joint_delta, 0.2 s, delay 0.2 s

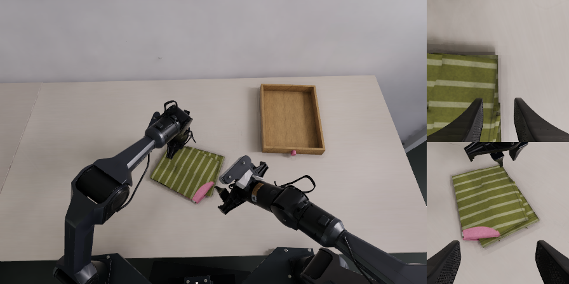R joints 38 66 -39 1 24 -1, 226 -82 195, 50 50 -71, 71 -71 -1, 71. L joints -35 127 -101 13 62 -110, 415 76 80, 24 11 -96, 92 -34 19, 29. Camera -13 -45 887, 46 0 -89, -2 -100 -1

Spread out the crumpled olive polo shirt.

R500500500500500500499 L506503495495509484499
